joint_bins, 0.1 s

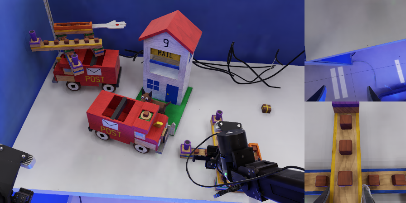R joints 17 97 46 6 15 16, 409 -230 48, 70 -6 -71, -10 -100 -1, 31. L joints -16 52 42 -42 -10 6, 254 262 151, 58 -1 -82, -26 -95 -17, 44. Camera 8 -6 701, 68 -4 -73, -2 -100 3

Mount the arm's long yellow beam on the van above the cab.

128 124 131 121 128 128 0 128 128 128 128 128 128 133
